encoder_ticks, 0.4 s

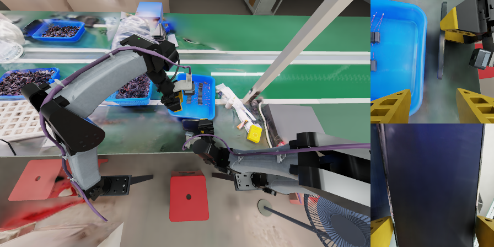R joints 66 101 27 35 57 -62, 259 -109 62, 94 5 -34, 33 11 94, 81. L joints -37 128 127 -79 31 53, 322 4 171, -19 -49 -85, -98 8 17, 45. Camera 52 -2 560, 41 -3 -91, -3 -100 2
2802,3196,2360,2445,2698,1348,81,1630,3506,3489,1148,2397,2648,45

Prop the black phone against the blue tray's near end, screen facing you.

2809,3229,2387,2576,2729,1302,65,1621,3527,3518,1108,2435,2676,45
